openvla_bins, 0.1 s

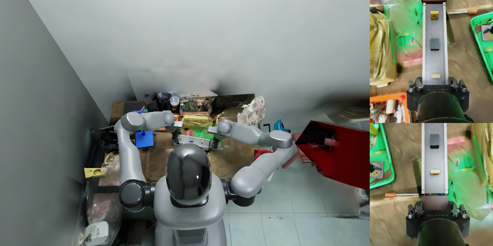R 198 165 1601, -16 46 87, 20 -85 48, 65. L -37 125 1628, 27 52 81, -20 86 -48, 65. Camera 1502, -2 -49 -87

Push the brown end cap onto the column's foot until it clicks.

127 128 128 128 128 128 60 128 128 128 128 128 128 60
